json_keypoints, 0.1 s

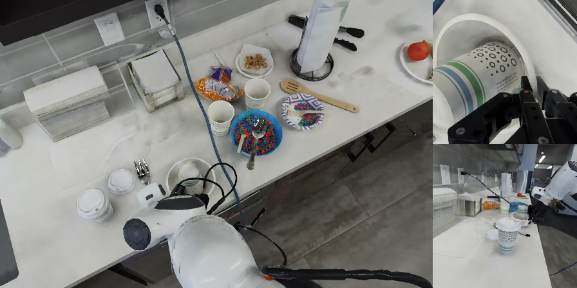R 485 192 43, 48 -20 -85, -81 28 -52, 12. Camera 169 91 1052, 45 0 -89, -1 -100 0
{"arm": {"points": [427.0, 215.7, 145.7, 497.8, 187.6, 51.5, 471.9, 196.7, 34.8]}}

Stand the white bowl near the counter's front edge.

{"arm": {"points": [424.0, 212.9, 144.9, 495.6, 186.7, 50.9, 469.8, 196.1, 34.1]}}
